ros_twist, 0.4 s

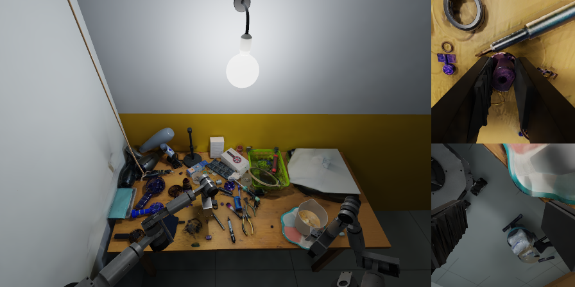R 281 -448 115, 0 1 -100, 66 -75 0, 72. L 490 44 24, 1 -4 -100, -98 -18 0, 19. Camera -89 16 1133, 70 -1 -71, 1 -100 2

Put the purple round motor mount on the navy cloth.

right_twist: {linear: {x: 0.000, y: 0.000, z: 0.000}, angular: {x: 0.00, y: 0.00, z: 0.00}}
right_gripper: {position: 0.072}
left_twist: {linear: {x: 0.000, y: 0.004, z: 0.043}, angular: {x: 0.00, y: -0.01, z: 0.00}}
left_gripper: {position: 0.012}
